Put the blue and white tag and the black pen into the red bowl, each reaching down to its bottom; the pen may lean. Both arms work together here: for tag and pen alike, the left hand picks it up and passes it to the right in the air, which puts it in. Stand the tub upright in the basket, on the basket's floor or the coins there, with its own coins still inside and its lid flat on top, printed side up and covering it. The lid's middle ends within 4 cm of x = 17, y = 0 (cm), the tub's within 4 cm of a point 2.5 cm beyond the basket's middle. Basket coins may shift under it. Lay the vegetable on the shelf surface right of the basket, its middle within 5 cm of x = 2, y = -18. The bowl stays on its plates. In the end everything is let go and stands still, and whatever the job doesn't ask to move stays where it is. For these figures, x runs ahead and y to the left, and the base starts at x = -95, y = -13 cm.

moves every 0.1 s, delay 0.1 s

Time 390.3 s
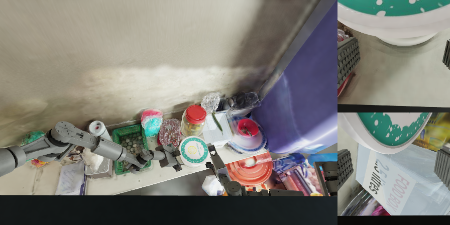C554 R557708338496556583467421551078e622622267 L517722332547584527532512406079e421606307 E500554

R498506511 L508505503
R498506511 L508506503
R493503507 L509503503
R488500503 L511500500
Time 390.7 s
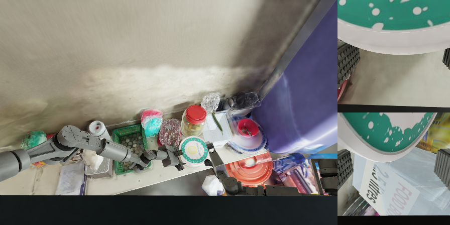C554 R556711343496556583467421552078e619622269 L520725334547584527533512406079e426607304 E500554

R491500500 L508499500
R493500500 L507499500
R491499500 L509499499
R493495500 L506495498
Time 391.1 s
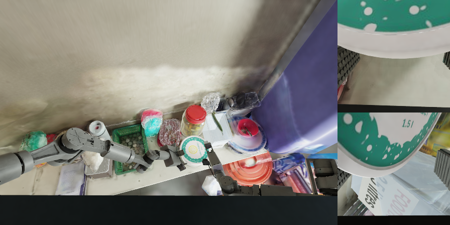C554 R555712343498556583465422552078e616623269 L522726335545585528534513407081e429606303 E500554

R496491499 L503491499
R496489499 L502488499
R496488498 L502487497
R496487497 L502487497
